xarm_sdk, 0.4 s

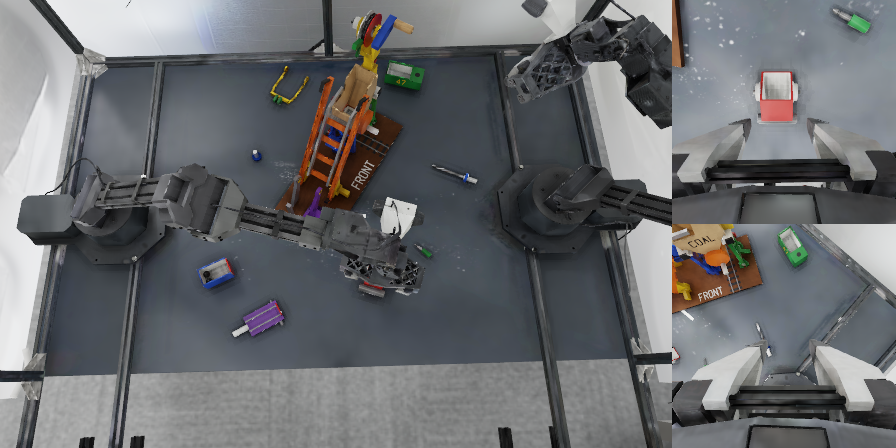R 154 -332 299, 38 33 -86, 66 -75 0, 45. L -151 -86 71, 1 0 -100, -31 -95 -1, 61. Camera -319 -13 968, 30 1 -95, -2 -100 -1
right.set_servo_cartesian([153.8, -332.4, 298.9, 179.8, -30.2, 41.1])
right.set_gripper_position(617)
left.set_servo_cartesian([-151.5, -86.1, 71.3, -179.7, -0.3, -18.3])
left.set_gripper_position(839)

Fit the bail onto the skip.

right.set_servo_cartesian([153.8, -332.4, 298.8, 179.8, -30.2, 41.1])
right.set_gripper_position(628)
left.set_servo_cartesian([-151.7, -83.3, 49.2, -179.5, -0.3, -18.2])
left.set_gripper_position(850)
